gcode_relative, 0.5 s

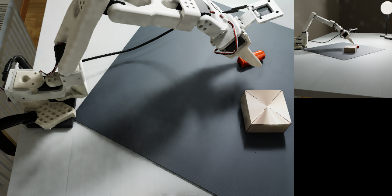R 336 84 46, 68 20 -70, -31 95 -3, 47. Camera 151 -281 476, 0 52 -85, 100 -1 0

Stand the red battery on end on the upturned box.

G91 G1 X0.7 Y-0.4 Z1.2 A-0.7 B-0.3 C1.3 S46.5
